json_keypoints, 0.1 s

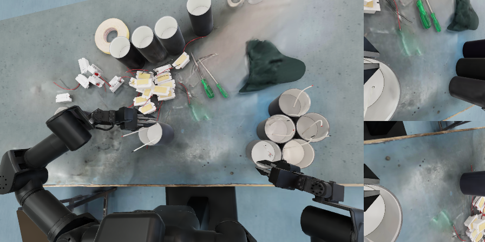R 185 -354 157, 22 61 -76, 94 -34 1, 10. L 380 49 180, -4 -67 -74, -100 4 2, 9. Camera 284 -228 909, 12 20 -97, -6 -98 -21
{"right": {"points": [158.4, -426.7, 248.4, 171.4, -349.0, 156.7, 199.2, -359.0, 156.9]}, "left": {"points": [384.9, 128.9, 269.5, 365.5, 49.5, 180.5, 394.6, 48.2, 180.1]}}

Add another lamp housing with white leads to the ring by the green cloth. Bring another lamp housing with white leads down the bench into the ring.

{"right": {"points": [158.3, -426.8, 248.4, 175.7, -350.7, 156.7, 194.5, -357.6, 156.8]}, "left": {"points": [372.4, 93.0, 271.1, 355.3, 16.5, 179.7, 375.2, 14.6, 179.8]}}
